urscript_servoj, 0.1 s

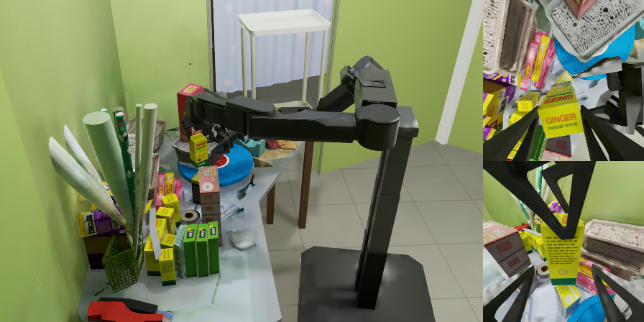R joints -39 14 34 -71 -35 20 20, 606 -12 217, 68 71 -18, 72 -69 -1, 85. L joints 89 -2 -97 32 91 -27 -71, 642 11 278, 14 -17 -97, -84 -54 -3, 59. Camera 230 1564 1254, 12 -82 -56, -99 -15 0
servoj([-0.6731, 0.2508, 0.5891, -1.2445, -0.6027, 0.3412, 0.3455]) # right
rq_move(38) # right
servoj([1.5552, -0.0354, -1.6928, 0.5603, 1.5923, -0.4797, -1.2424]) # left
rq_move(104) # left

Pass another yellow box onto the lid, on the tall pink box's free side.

servoj([-0.6890, 0.2348, 0.5971, -1.2162, -0.5937, 0.3360, 0.3404]) # right
rq_move(36) # right
rq_move(123) # left
